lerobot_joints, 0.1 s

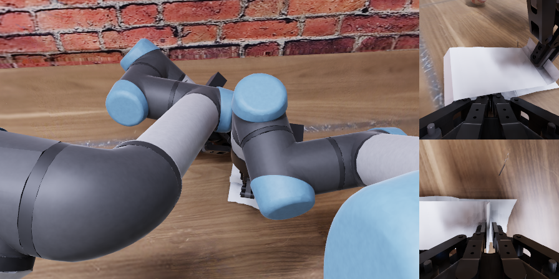R joints -175 -63 109 -146 -94 111, 597 -77 51, 18 -5 -98, -94 27 -19, 8. L joints -201 -30 60 -105 -141 109, 693 -78 22, -43 -67 -61, -84 54 -1, 1. Camera 93 60 799, 63 -8 -77, -12 -99 0
{"right_j1.pos": -174.9, "right_j2.pos": -62.8, "right_j3.pos": 108.7, "right_j4.pos": -146.3, "right_j5.pos": -93.6, "right_j6.pos": 110.9, "right_grip.pos": 10, "left_j1.pos": -200.6, "left_j2.pos": -30.4, "left_j3.pos": 60.3, "left_j4.pos": -105.4, "left_j5.pos": -140.7, "left_j6.pos": 109.1, "left_grip.pos": 1}

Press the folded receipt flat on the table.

{"right_j1.pos": -174.8, "right_j2.pos": -62.5, "right_j3.pos": 108.5, "right_j4.pos": -145.8, "right_j5.pos": -93.5, "right_j6.pos": 110.7, "right_grip.pos": 0, "left_j1.pos": -200.3, "left_j2.pos": -29.7, "left_j3.pos": 59.7, "left_j4.pos": -104.1, "left_j5.pos": -141.7, "left_j6.pos": 110.1, "left_grip.pos": 0}
